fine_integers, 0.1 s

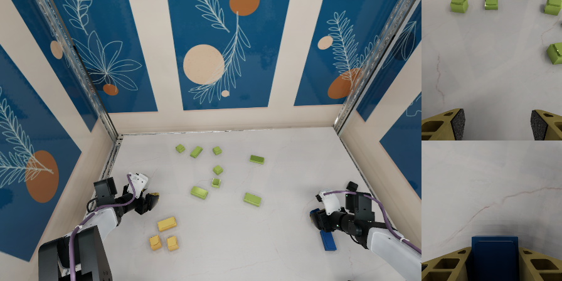R 273 -302 36, 56 20 -80, 31 -95 -2, 31. L 365 314 80, 68 -48 -56, -57 -82 2, 54. Camera -56 76 814, 68 0 -74, -2 -100 -3
27320,-30162,3607,-28422,-4476,-9364,3077,36481,31403,8034,24350,-7452,12800,5449

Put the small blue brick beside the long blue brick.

27256,-30840,1849,-28740,-4209,-9280,0,36480,31402,8036,24350,-7452,12801,5566
